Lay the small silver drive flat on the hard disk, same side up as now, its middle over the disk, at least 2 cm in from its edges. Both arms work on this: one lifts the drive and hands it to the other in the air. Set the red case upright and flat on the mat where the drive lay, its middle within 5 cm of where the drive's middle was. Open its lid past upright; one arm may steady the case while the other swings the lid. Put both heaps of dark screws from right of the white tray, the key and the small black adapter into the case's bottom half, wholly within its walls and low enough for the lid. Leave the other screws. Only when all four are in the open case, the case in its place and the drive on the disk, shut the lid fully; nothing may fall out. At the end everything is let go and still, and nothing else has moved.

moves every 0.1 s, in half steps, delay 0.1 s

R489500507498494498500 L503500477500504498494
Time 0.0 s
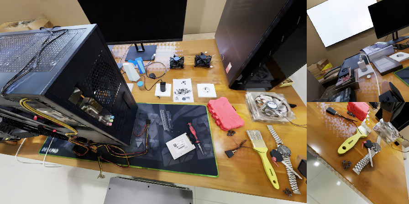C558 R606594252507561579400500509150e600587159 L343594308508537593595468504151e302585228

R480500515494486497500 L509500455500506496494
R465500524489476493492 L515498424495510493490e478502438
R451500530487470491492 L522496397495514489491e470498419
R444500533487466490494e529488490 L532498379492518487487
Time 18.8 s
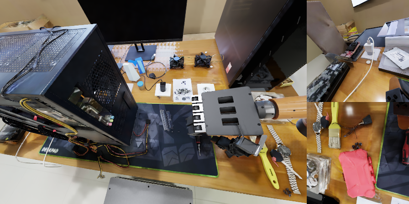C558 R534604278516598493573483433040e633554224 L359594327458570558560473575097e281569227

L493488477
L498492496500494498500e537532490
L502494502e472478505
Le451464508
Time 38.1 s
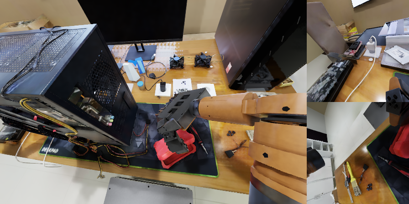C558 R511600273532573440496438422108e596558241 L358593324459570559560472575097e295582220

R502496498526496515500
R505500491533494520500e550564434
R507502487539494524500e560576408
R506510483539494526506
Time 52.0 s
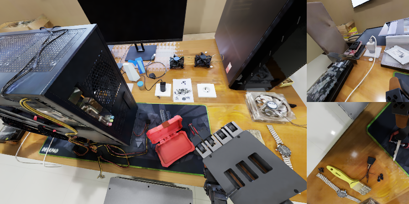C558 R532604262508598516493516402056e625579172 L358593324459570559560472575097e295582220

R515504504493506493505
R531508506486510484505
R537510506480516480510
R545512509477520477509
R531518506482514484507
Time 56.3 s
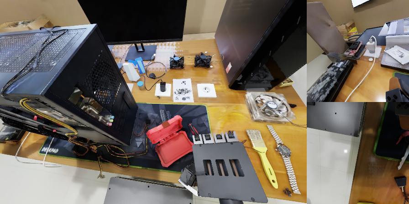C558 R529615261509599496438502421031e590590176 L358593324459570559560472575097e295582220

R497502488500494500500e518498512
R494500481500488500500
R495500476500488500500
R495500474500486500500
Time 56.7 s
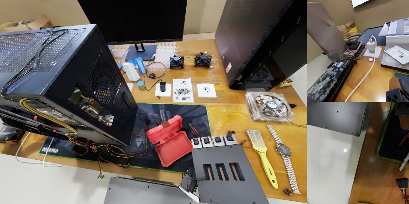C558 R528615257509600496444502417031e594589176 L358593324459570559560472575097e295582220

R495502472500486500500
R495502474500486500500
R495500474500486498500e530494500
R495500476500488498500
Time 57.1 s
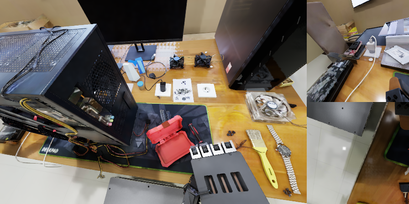C558 R527615251510599497453502412031e599588174 L358593324459570559560472575097e295582220

R497478488506496499508
R502454500510506497508
R500460504515512494518
R499468506523514493516
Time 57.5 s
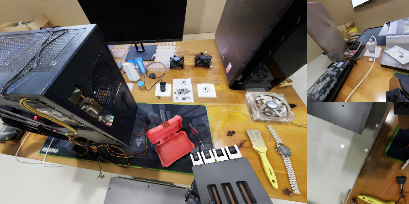C558 R527609250513599505451510414050e598588174 L358593324459570559560472575097e295582220

R498484502514508496505
hold
hold
hold
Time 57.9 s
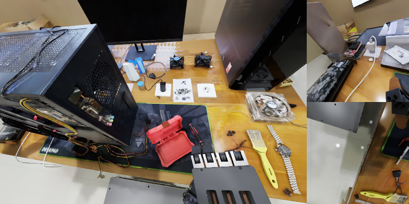C558 R527607251515598510448516416056e592589174 L358593324459570559560472575097e295582220

hold
R502502500491506493511
R502504500480514488511
R496502500476518489517
R496504500472518487514e413500531
R496510502476516489513e433498546
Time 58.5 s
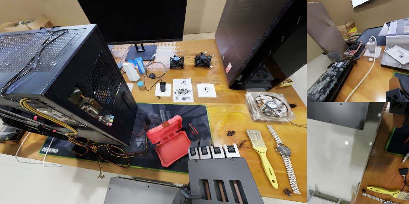C558 R528608250526596489439508421082e581589174 L358593324459570559560472575097e295582220

R495512505483512490508
R498520502491506495500
R498524500e512500531
R505516489500496502495e532502530
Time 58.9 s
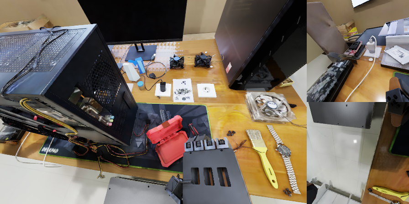C558 R527613250528594480435504424090e575589180 L358593324459570559560472575097e295582220

R508500483500490504495
R511500476499486506495
R513502476501484506495
R513504476501482506494e563500503
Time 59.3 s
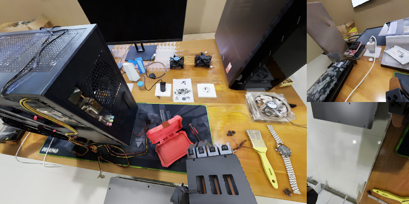C558 R529613246526595484443502418080e583590181 L358593324459570559560472575097e295582220

R514504478499482506500e563496505
R507484495500490502500
R503466508504498502500
R499472524519496510487
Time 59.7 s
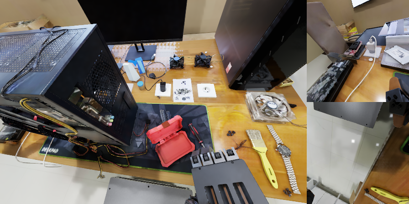C558 R531609244525596487450501414075e594589182 L358593324459570559560472575097e295582220

R500486536534492516487
R506496532531490510493
R509502523525492507494
R505502511513496505500e525494493
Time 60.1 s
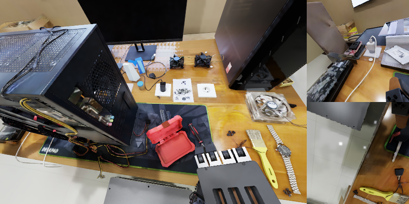C558 R531607251513599510454515413056e603587184 L358593324459570559560472575097e295582220

R504502503e505500487
hold
hold
hold
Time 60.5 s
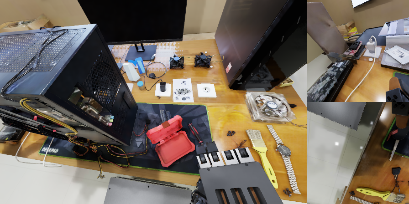C558 R531608252514598511454516412057e604587183 L358593324459570559560472575097e295582220

R502512498500512500500
R502524498500522500500
R500528496500518500500
R500530496500514500500
R500526498500508500500
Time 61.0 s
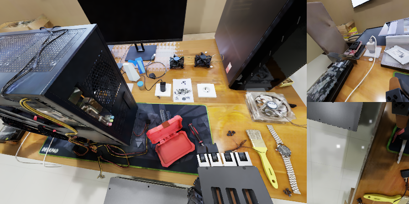C558 R532614251515598509442516420057e598589181 L358593324459570559560472575097e295582220

R500520500
R500512502500500500490
R500506502500500498490
R502504502500500498492
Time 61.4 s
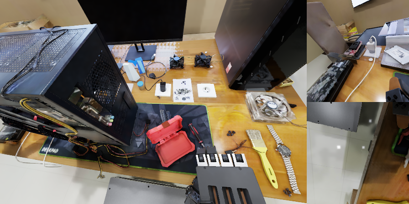C558 R532617251516598509442516420046e597589181 L358593324459570559560472575097e295582220

R504504503500500500493
R505504505500500500486
R502502504500500500486
hold
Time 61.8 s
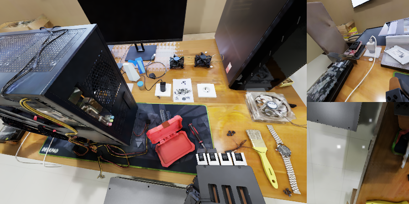C558 R532617252516598509442516420023e597589181 L358593324459570559560472575097e295582220

hold
R500484502
R500468502
R500466500
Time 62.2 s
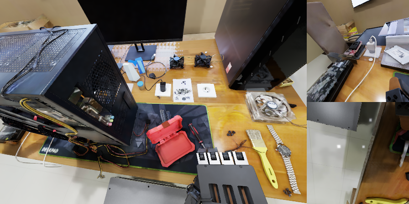C558 R533614252516598509442517420025e597589181 L358593324459570559560472575097e295582220

R500468500
R498482500
R498496500
hold
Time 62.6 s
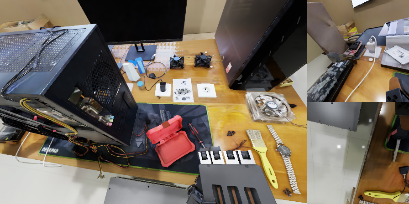C558 R532610252516598509442516420025e596589181 L358593324459570559560472575097e295582220

hold
R507506491497502494519
R514512482493504491519
R512518482493504491518
R509522487495504493511
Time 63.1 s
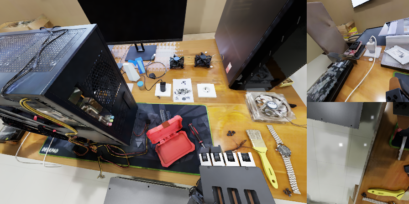C558 R535612249521598505441517421053e595589180 L358593324459570559560472575097e295582220

R503520494
R500518498
R500512500500500500490
R502506502500500500490
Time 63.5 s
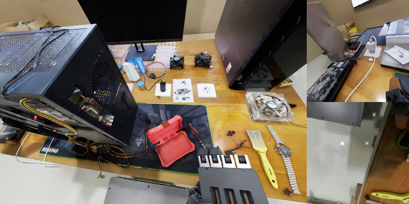C558 R535616249523597504440517422047e595589179 L358593324459570559560472575097e295582220

R504504503500500500492
R504504503500500500493
R502504504500500500486
R502504504500500500486
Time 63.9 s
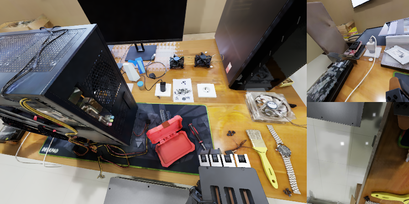C558 R536617249523597504440517422028e595589179 L358593324459570559560472575097e295582220

hold
hold
R500488500
R500476500
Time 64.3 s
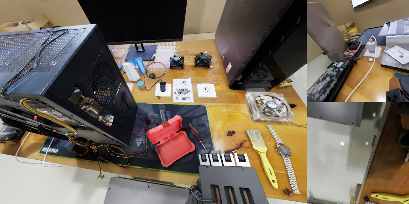C558 R536616250523597504440517421025e596589180 L358593324459570559560472575097e295582220

R500484500e499500510
Re501500510
hold
hold
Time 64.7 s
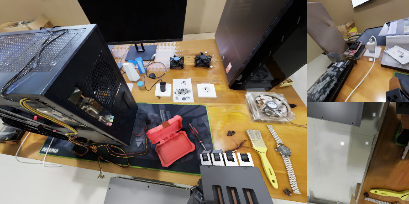C558 R536614250523597504440517422025e595589181 L358593324459570559560472575097e295582220

hold
R500498500502504504527
R500494500505508505527
R494500503505510505508
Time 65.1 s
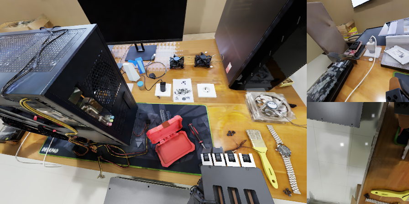C558 R536613250521598505438517424053e594589181 L358593324459570559560472575097e295582220

R487508508505510507500
R491510505502504504500
R498510500
R500510500
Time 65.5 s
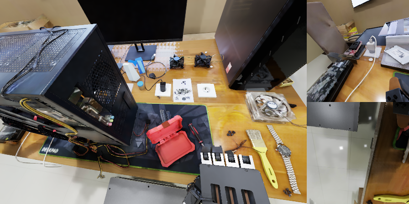C558 R534615251518598506434516427052e591590181 L358593324459570559560472575097e295582220

R500508500
R502506500e502500514
R502506500e502500514
hold
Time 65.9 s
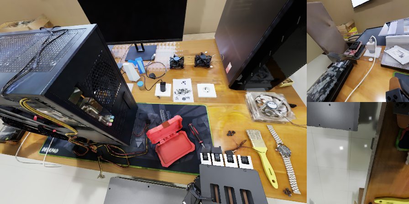C558 R535617251517598506434516427052e592589182 L358593324459570559560472575097e295582220

R500502500
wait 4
R500502500
R500504500
R502504500500500500494
R502504502500500500494
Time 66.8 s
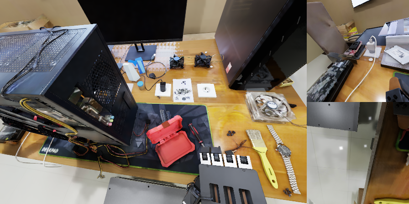C558 R534617251517598506434516426046e592589182 L358593324459570559560472575097e295582220

R502504502500500500495
R502502500
hold
R500498498
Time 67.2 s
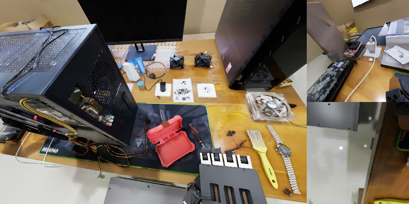C558 R535618251517598506434516426041e592589182 L358593324459570559560472575097e295582220

hold
hold
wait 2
R500498500500500500491
R500496500500500500491
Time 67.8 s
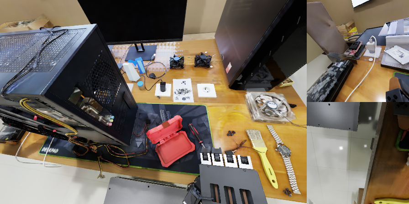C558 R535617250517598506434516427035e592589182 L358593324459570559560472575097e295582220

R500498500500500500491
R500500500500500500493
hold
hold
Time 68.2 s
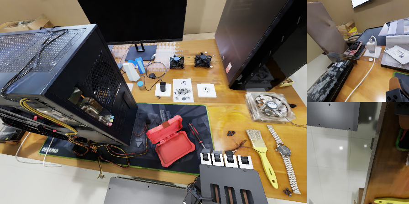C558 R535617250517598506434516426025e592589182 L358593324459570559560472575097e295582220

hold
hold
hold
hold
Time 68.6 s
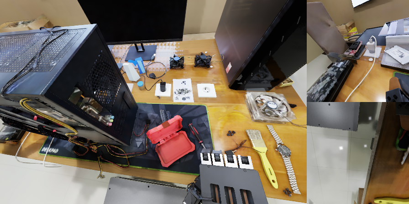C558 R535617250517598506434516426025e592589182 L358593324459570559560472575097e295582220

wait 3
R500496500
R500492500
R500488500
R500484500
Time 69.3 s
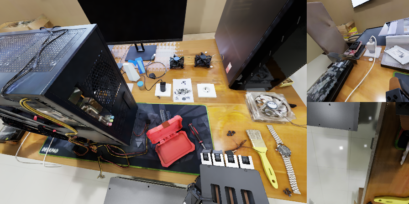C558 R535615250518598506434516426025e592589182 L358593324459570559560472575097e295582220

R500490500
hold
hold
hold
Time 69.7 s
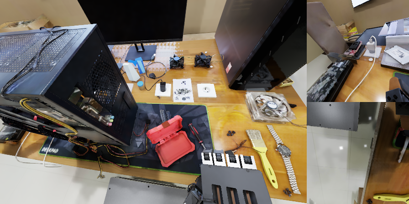C558 R535614250517598506434516426025e591589182 L358593324459570559560472575097e295582220

R498500500500502498528
R498500498498502496528
R498504498498500498508
R498508500
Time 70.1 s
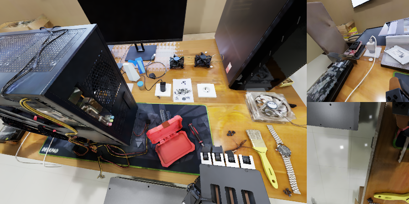C558 R534614250519598505434516427053e590590182 L358593324459570559560472575097e295582220

R500512500
R500512500
R500508500500500498495
R500504498500500498495e500500514
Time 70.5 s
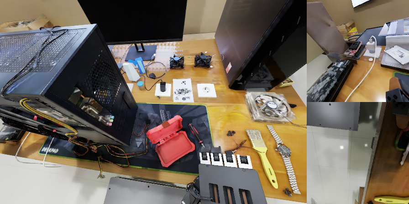C558 R534617250519598505434517427047e590589183 L358593324459570559560472575097e295582220

R500502500500500500491e502498516
R502500504502500500492
R506500503
R508500501
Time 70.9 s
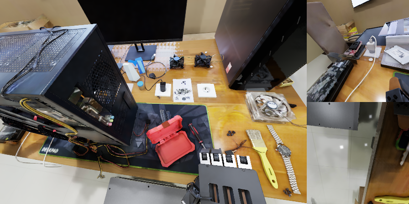C558 R535617251520598505434517427038e591589184 L358593324459570559560472575097e295582220

R516500500
R522500501
R526500501
R528500499
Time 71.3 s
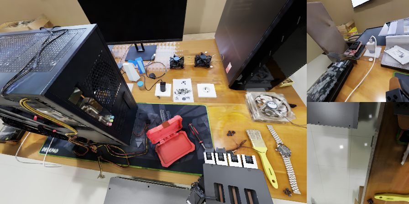C558 R539617251520598506434517427038e595589184 L358593324459570559560472575097e295582220

R526502499
R522502501
R516500500
R512500501
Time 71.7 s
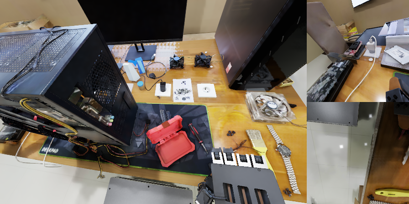C558 R544617251520598505434517427039e599588183 L358593324459570559560472575097e295582220

R506500499494500501507
R500500500488500501507
R498502500490500501500
R498502500492500501500
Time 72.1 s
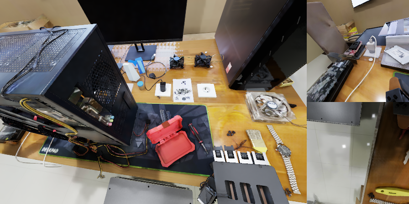C558 R545617251519598500434513426046e600588183 L358593324459570559560472575097e295582220

hold
hold
hold
hold
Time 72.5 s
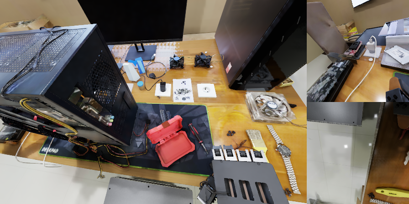C558 R544617251519598497434511426046e600588184 L358593324459570559560472575097e295582220

R500502500500500500494
R500502500500500500494
R500502500500500500494
R500502500500500500494
hold
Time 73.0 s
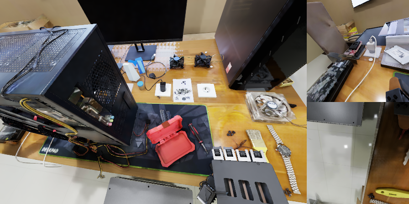C558 R544617251519598498434511426033e600588184 L358593324459570559560472575097e295582220

hold
hold
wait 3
R500496500
R500490500
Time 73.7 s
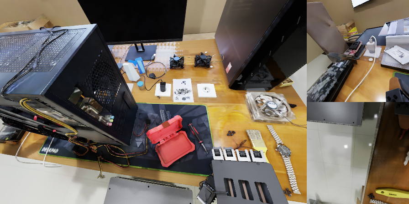C558 R544617251519598497434511426034e600588184 L358593324459570559560472575097e295582220

R500486500
R500482500
R498490502
R498498502
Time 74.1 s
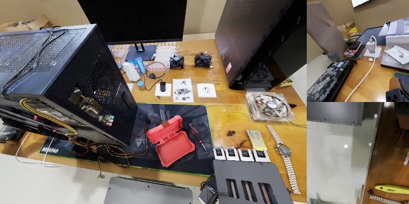C558 R544615251519598497434511426034e600588184 L358593324459570559560472575097e295582220

hold
hold
R493482505502496500500
R485466512502492502500
R451468530507478505500
